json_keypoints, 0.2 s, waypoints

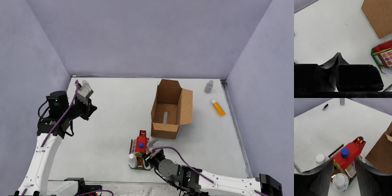R 165 -13 203, 74 64 -21, 66 -76 1, 44. L 338 232 273, 73 -50 -47, -56 -83 0, 0. Camera -86 -35 980, 56 2 -83, 2 -100 -1
{"right": {"points": [76.0, -89.6, 227.4, 143.8, 11.3, 202.3, 185.6, -36.8, 202.7]}, "left": {"points": [250.3, 292.1, 329.1, 332.3, 224.1, 273.1, 343.6, 240.7, 273.0]}}

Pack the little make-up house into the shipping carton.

{"right": {"points": [92.1, -78.9, 218.9, 160.6, 21.1, 192.3, 201.9, -27.4, 192.5]}, "left": {"points": [250.1, 292.0, 329.1, 332.2, 224.1, 273.1, 343.4, 240.6, 273.0]}}
